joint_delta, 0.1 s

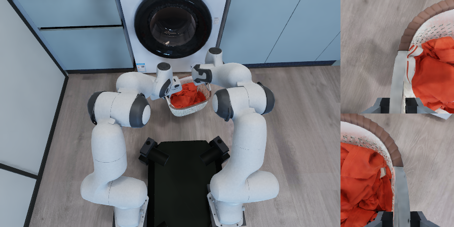R joints 1 40 2 -96 -1 136 27, 678 -223 260, 0 1 -100, 36 -93 -1, 14. L joints -10 32 -10 -112 8 143 1, 583 48 257, -1 0 -100, 34 -94 0, 15. Camera -114 19 1321, 48 1 -88, -3 -100 -2

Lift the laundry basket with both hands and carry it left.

R543503501507493496554494 L542471504453498520537494
